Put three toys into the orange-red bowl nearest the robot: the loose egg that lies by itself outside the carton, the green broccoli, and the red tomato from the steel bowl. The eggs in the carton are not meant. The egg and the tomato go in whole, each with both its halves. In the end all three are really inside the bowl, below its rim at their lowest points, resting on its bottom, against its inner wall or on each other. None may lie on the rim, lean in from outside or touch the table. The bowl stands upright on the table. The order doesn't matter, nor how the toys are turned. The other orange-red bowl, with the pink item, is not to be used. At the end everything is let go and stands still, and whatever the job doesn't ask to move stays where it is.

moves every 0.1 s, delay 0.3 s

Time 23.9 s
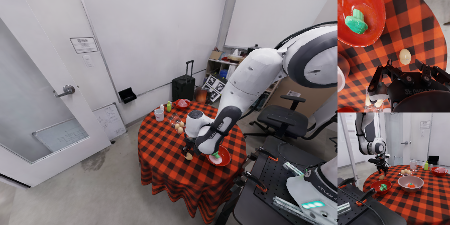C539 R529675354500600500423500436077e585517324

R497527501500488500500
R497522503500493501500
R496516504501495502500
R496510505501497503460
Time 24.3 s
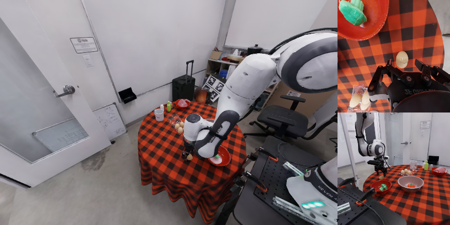C539 R528680351502600499435500424077e583520324

R496506505501497503460
R496503505501497503460
R497501504501497503460
R497501504501498503460
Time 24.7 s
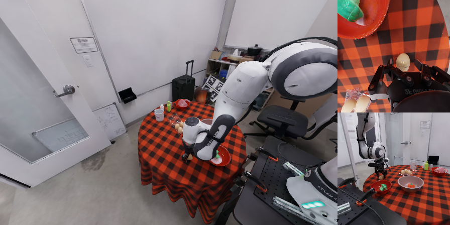C539 R528685351503600499438501422069e581524325

R498501504501498503460
R498501504501498503460
R498501504501498503460
R498501504501498503490
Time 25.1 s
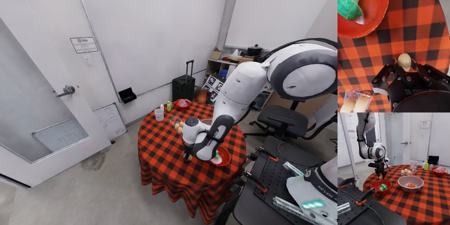C539 R527685351502600499438500422045e581525326

R498501504501498503490
R499501503
hold
hold
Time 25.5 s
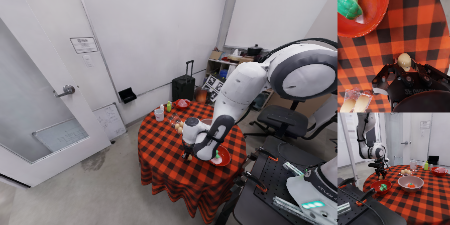C539 R527685352502600499438500421045e581525326

R501501498
R501501498
R501500498
R501500498
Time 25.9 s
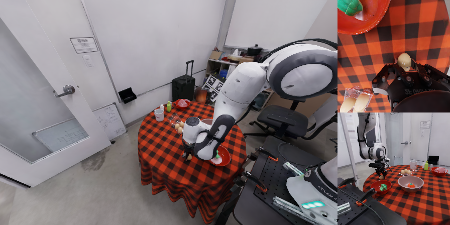C539 R526685353500600500439500421045e582525327

R501500498
R501500498
R501500498
R502492498
R502484498
R508468498
R515453498
R537441498
R558434497
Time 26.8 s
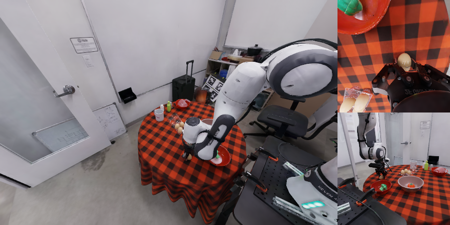C539 R526685352499600500439499421045e582524327

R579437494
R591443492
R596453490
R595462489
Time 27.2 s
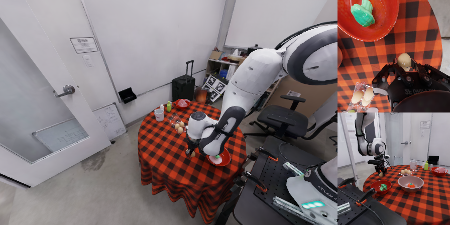C539 R534674352499600499439499420045e589514326

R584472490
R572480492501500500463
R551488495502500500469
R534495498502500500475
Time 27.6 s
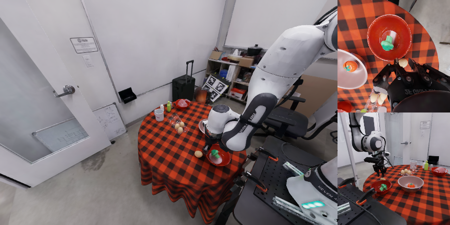C539 R560664351500600498439499420035e603501324

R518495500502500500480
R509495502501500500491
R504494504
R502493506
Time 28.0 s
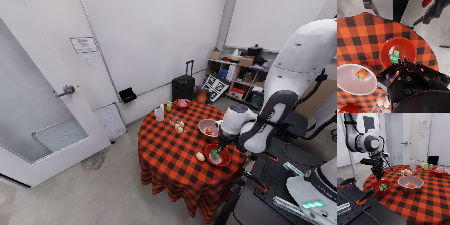C539 R575663348500600499440499420005e609497323

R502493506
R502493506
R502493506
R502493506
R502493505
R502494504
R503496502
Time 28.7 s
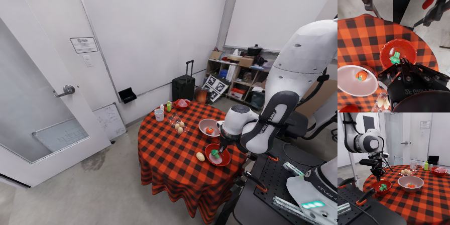C539 R576663348500600499440499420000e609497323

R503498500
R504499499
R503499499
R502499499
